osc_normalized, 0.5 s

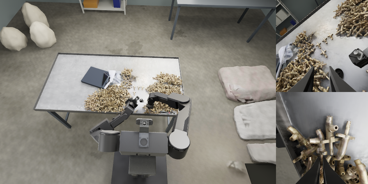R 432 -61 35, -18 7 -98, 97 -17 -19, 5. L 461 91 167, 89 -17 -43, -38 -80 -46, 25. Camera -194 29 1373, 52 2 -86, 5 -100 1

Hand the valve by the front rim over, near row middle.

[0.070, 0.059, 0.287, 0.069, -0.017, -0.023, 1.00, -0.018, -0.094, -0.058, 0.314, -0.340, -0.285, 0.46]
